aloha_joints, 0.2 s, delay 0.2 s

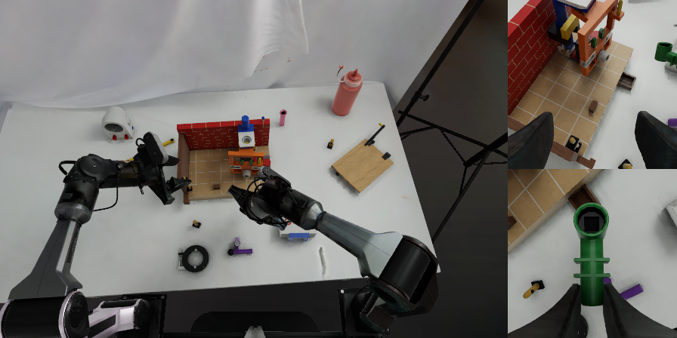R joints 53 98 -73 1 54 84, 239 -5 150, 15 21 -97, -54 -80 -26, 17. L joints 3 82 -61 -47 61 82, 318 172 240, 33 -61 -72, -88 -48 1, 61. Camera -7 -10 940, 42 0 -91, -3 -100 -1
[0.046, 1.436, -1.065, -0.822, 1.065, 1.431, 0.61, 0.919, 1.719, -1.266, 0.020, 0.944, 1.467, 0.17]

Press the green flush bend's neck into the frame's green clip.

[0.046, 1.436, -1.065, -0.822, 1.065, 1.431, 0.62, 1.010, 1.807, -1.351, -0.277, 0.982, 1.428, 0.00]
